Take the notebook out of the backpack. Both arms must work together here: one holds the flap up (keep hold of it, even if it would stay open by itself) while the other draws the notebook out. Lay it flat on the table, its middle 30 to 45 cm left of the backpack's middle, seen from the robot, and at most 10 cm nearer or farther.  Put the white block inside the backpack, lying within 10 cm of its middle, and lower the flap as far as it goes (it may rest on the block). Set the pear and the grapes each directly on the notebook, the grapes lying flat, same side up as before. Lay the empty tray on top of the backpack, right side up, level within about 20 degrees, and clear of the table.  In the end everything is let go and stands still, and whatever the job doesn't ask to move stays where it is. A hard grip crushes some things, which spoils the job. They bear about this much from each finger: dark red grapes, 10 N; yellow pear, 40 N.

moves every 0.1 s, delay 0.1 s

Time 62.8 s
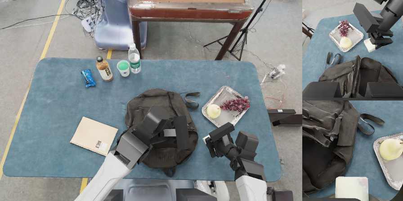C567 R569694275476575561589491546055 L522657285572565526511527404008

R474495487505506503490
R475496489506507503490
R471498491507508504490
R463499488507507505490
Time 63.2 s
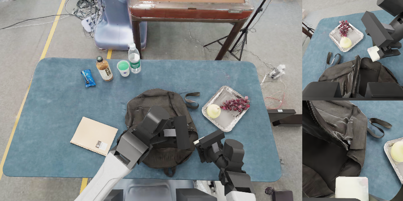C567 R559694272475572565590491543055 L522657285572565526511527404008

R476498491505507505490
R476498494506508505490
R471499497508508506490
R463500495509507507490
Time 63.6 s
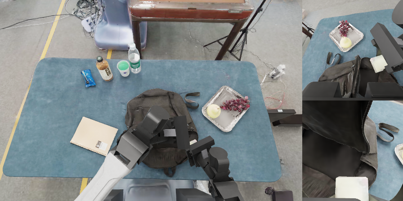C567 R548695269474566570591492541055 L522657285572565526511527404008

R477499496506508506490
R479499501507509507490
R474497507510509508490
R468499507510508508490
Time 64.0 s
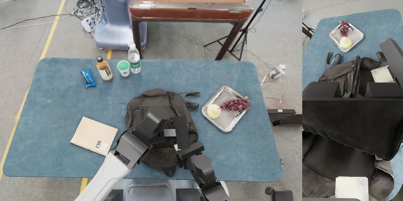C567 R534695269471555578592495538055 L522657285572565526511527404008

R470503511507508507490
R474506516507509506490
R484511521504508504490
R493517522501506502490
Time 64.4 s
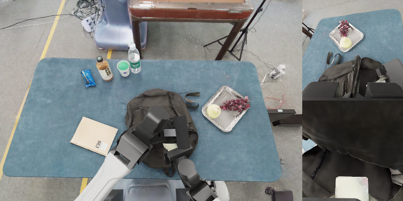C567 R521696275470545584594499534055 L522657285572565526511527404008

R498520522499504500490
R496516520
R498509517
R499502517
